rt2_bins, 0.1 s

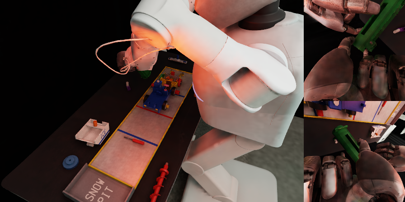R 462 -146 193, 4 40 -92, -79 58 22, 61, tips -62 -57 200, -60 -132 201, -28 -77 96, -8 -81 90, 9 -89 81. L 505 -98 244, 7 -86 -50, 76 37 -53, 42, tips -56 68 197, -55 121 198, -29 79 95, -10 81 92, 9 87 82. Camera 94 682 765, 27 -68 -68, -93 -36 0

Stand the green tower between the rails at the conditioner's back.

0 129 129 126 128 128 128 92 128 128 128 128 128 128 128 128 128 128 128 128 128 128 128 128 128 128 128 128 128 255 128 128 128 128 128 128 128 128 128 128 128 128 128 128 128
